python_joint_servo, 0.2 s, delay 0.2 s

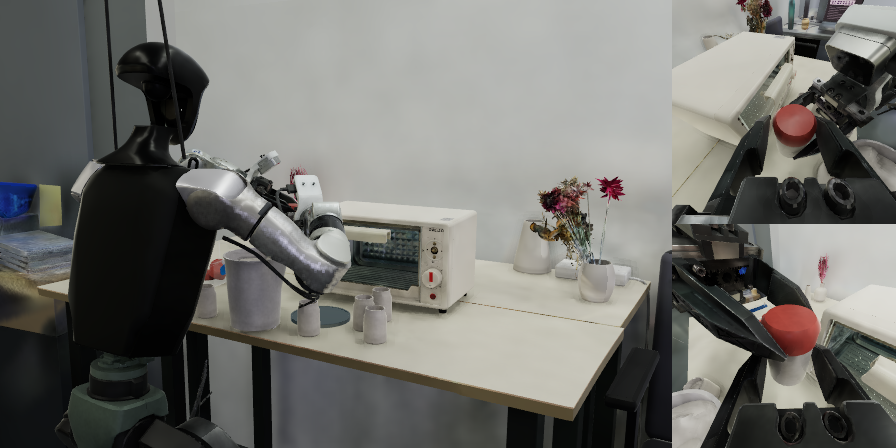R joints -39 -50 13 -19 59 35 20, 324 -43 166, 55 80 -22, 82 -57 -3, 41. L joints -73 40 -27 -11 -60 59 -16, 323 -44 201, 34 -84 -42, -92 -38 0, 42. Camera -730 -816 412, 83 53 -18, 54 -84 0
right.servo_j([-0.676, -0.881, 0.231, -0.326, 1.023, 0.603, 0.344])
right.gripper.move(0.041)
left.servo_j([-1.269, 0.701, -0.463, -0.191, -1.049, 1.034, -0.283])
left.gripper.move(0.042)

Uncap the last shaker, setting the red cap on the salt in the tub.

right.servo_j([-0.606, -0.793, 0.192, -0.563, 1.116, 0.726, -0.151])
right.gripper.move(0.030)
left.servo_j([-1.203, 0.528, -0.265, -0.351, -1.367, 1.295, 0.393])
left.gripper.move(0.030)
